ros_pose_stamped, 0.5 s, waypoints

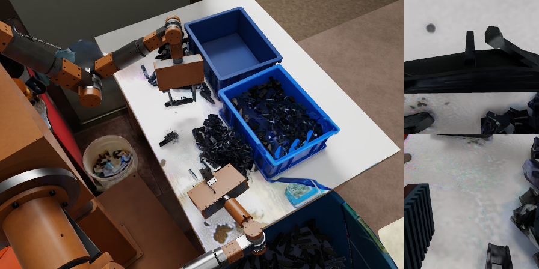R 378 -119 52, 11 91 -40, 99 -8 10, 46. L 500 129 64, -11 -22 -97, 91 -42 -1, 76. Camera 113 -465 988, 32 40 -86, 78 -63 0
right_pose: {position: {x: 0.3777, y: -0.1191, z: 0.0515}, orientation: {x: -0.595, y: -0.588, z: -0.428, w: 0.341}}
right_gripper: {position: 0.0463}
left_pose: {position: {x: 0.5000, y: 0.1286, z: 0.0645}, orientation: {x: 0.836, y: 0.535, z: -0.107, w: 0.064}}
left_gripper: {position: 0.0755}

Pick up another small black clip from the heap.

right_pose: {position: {x: 0.3806, y: -0.1628, z: 0.0415}, orientation: {x: -0.640, y: -0.511, z: -0.450, w: 0.356}}
right_gripper: {position: 0.0461}
left_pose: {position: {x: 0.4999, y: 0.1287, z: 0.0643}, orientation: {x: 0.836, y: 0.535, z: -0.107, w: 0.064}}
left_gripper: {position: 0.0599}
